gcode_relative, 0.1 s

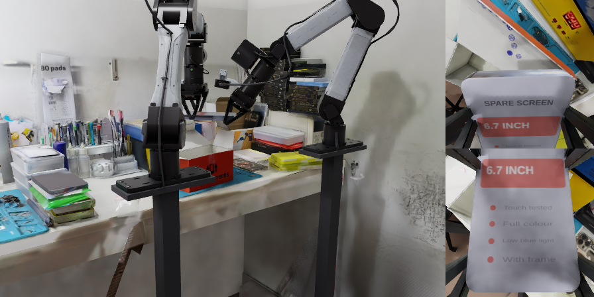R 215 -59 190, 39 44 -81, 72 -69 -2, 97. L 290 15 202, -1 0 -100, 71 -70 -1, 89. Camera -758 692 375, 78 -58 -22, -60 -80 0

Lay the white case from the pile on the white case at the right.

T1 G91 G1 X0.0 Y0.0 Z0.0 A-0.2 B-0.2 C0.0 S98.1
T2 G91 G1 X0.0 Y0.0 Z0.0 A0.0 B0.0 C0.0 S76.0
